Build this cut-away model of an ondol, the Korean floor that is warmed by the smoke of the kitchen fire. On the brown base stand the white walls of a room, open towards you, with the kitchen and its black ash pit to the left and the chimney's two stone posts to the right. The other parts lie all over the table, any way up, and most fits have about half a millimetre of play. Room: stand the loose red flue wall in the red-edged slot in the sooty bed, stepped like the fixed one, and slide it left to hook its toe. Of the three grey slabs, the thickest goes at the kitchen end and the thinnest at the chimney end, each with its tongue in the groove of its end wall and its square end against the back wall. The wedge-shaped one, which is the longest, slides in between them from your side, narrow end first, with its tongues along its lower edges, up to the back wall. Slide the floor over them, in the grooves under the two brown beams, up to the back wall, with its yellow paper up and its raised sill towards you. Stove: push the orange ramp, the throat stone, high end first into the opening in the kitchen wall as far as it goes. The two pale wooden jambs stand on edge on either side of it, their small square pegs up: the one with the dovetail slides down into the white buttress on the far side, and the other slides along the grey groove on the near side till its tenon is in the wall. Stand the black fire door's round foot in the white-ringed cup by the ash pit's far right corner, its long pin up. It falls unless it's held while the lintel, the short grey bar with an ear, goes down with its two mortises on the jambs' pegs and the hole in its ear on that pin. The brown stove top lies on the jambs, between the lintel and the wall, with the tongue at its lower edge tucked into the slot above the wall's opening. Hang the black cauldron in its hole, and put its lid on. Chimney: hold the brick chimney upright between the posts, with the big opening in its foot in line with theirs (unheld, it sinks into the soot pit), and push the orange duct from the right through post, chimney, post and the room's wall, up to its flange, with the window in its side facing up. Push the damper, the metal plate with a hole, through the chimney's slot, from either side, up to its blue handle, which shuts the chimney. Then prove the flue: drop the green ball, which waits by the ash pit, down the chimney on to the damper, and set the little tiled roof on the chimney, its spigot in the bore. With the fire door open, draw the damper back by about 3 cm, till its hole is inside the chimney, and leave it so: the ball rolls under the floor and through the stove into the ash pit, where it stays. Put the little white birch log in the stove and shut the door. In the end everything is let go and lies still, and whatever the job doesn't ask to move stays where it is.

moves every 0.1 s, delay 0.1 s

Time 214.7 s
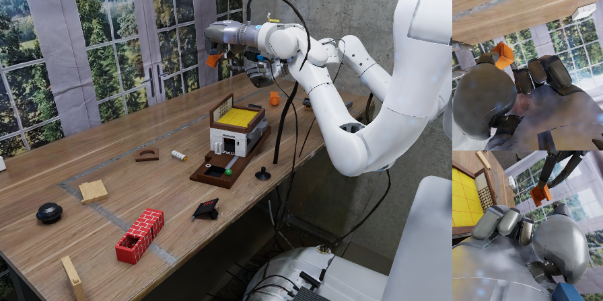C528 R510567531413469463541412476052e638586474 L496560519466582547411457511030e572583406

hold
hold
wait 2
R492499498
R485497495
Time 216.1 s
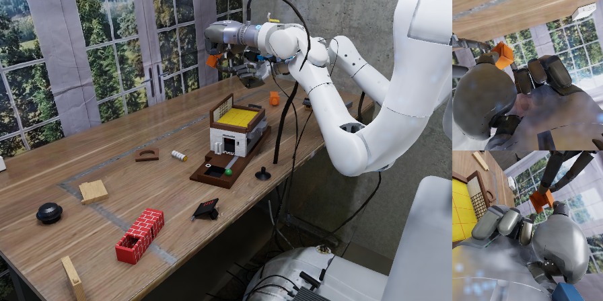C528 R502566528413469463541412477052e636586479 L496560519466582547411457511030e572583406

R492497497
R495498497
R497497499500499500471
R499498501500500500471
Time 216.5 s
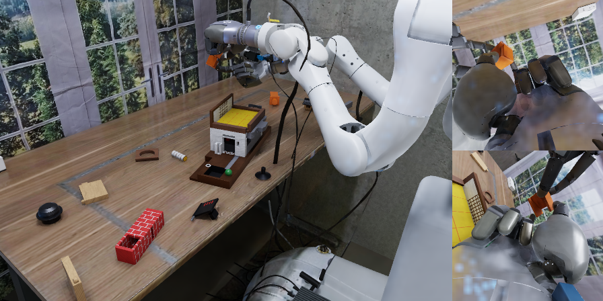C528 R500565527413469462541412477040e636586481 L496560519466582547411457511030e572583406

R499499501500500500488
R500499501500500500488
R500499501500500500488
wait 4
L501501500500500500520
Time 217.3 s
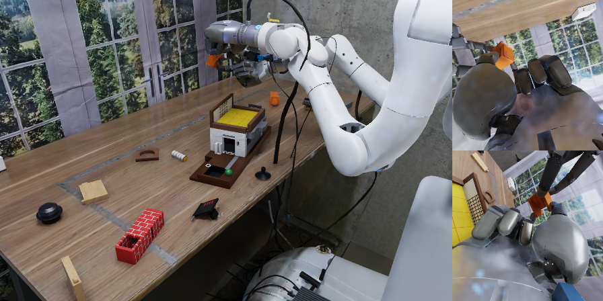C528 R500565527413469462541412477039e635585482 L496560519466582547411457511030e572583406

L501501500500500500520
L501501500500500500511
hold
hold
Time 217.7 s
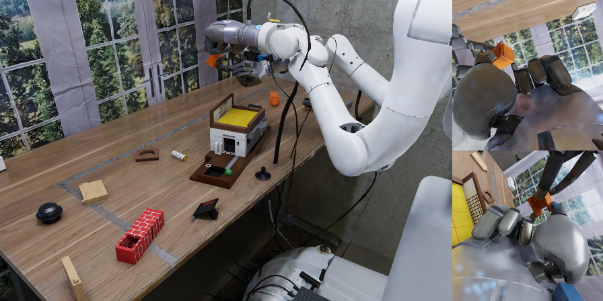C528 R500565527413469462541412477039e635585482 L497560519466582547411456511044e572583406

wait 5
L501497498
L502495497
L504491495
L505489493
L507484491
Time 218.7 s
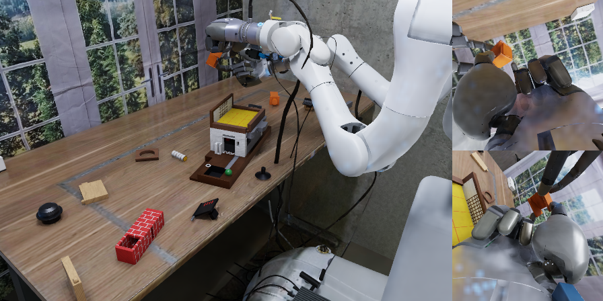C528 R500565527413469462541412477039e635585482 L498557517466582547410457510044e573583406

L508482490
L505488494
L502495498
hold
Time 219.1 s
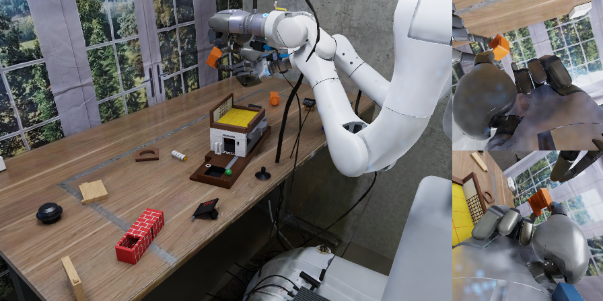C528 R500565527413469462541412477039e636586483 L500552514466581547410457510044e573584405

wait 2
R500503493505494502490 L504494489504504495500
R500506486511489504490 L508489477508509491500
R501511487513488503490 L503498466509508491500
R500511487512488502490 L499513462509507491500
